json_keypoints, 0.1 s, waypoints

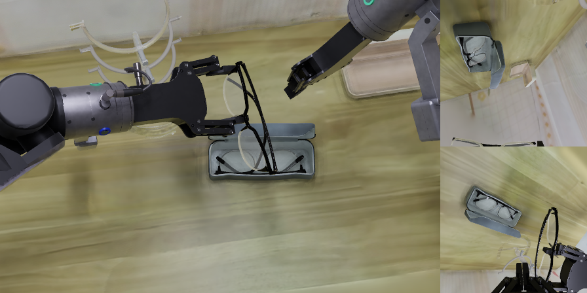R 438 -103 219, 0 48 -88, -43 79 44, 0. L 450 -25 202, 17 -91 -37, 96 6 29, 58. Camera 110 41 850, 39 -6 -92, -16 -99 0
{"right": {"points": [437.9, -160.7, 324.1, 441.8, -110.7, 214.7, 433.2, -94.9, 223.4]}, "left": {"points": [429.8, 84.2, 246.9, 487.3, -23.1, 213.5, 412.7, -27.7, 191.1]}}

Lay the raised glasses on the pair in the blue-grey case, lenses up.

{"right": {"points": [438.3, -163.5, 324.8, 442.8, -113.8, 215.2, 434.1, -98.0, 223.9]}, "left": {"points": [422.5, 82.1, 244.6, 477.9, -22.1, 205.5, 415.3, -28.8, 188.9]}}
